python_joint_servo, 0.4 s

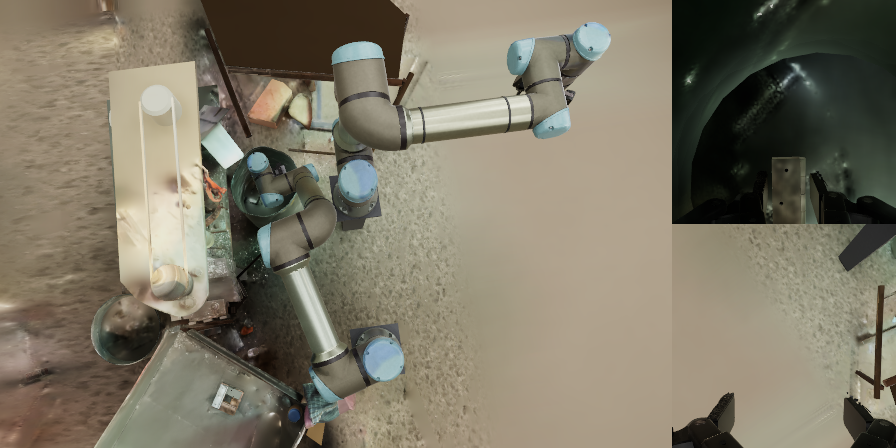R joints -91 -89 87 -88 -90 -55, -499 -388 831, 0 0 -100, 82 -58 0, 88. L joints 15 -9 62 -139 -89 -86, 326 -416 136, 0 7 -100, -20 98 7, 37. Camera 112 84 2060, -2 -16 -99, -99 13 0
right.servo_j([-1.587, -1.561, 1.515, -1.541, -1.574, -0.953])
right.gripper.move(0.088)
left.servo_j([0.265, -0.155, 1.073, -2.432, -1.555, -1.502])
left.gripper.move(0.037)

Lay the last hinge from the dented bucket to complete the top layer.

left.gripper.move(0.000)
